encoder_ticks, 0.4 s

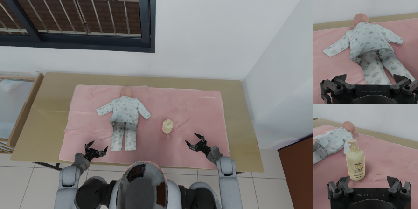R joints -104 52 52 121 25 -23 -42, 381 -247 167, 68 57 -46, 63 -77 -3, 82. L joints 129 -71 -74 -135 -28 30 32, 298 339 167, 78 -23 -58, -28 -96 1, 102. Camera -15 -28 1333, 47 2 -88, 6 -100 2
869,2645,2644,3423,2335,1792,1571,82,3512,1236,1210,511,1730,2389,2407,102

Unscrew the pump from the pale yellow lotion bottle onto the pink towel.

1144,2586,2412,3259,2330,1872,1476,65,3512,1236,1210,511,1730,2389,2407,102
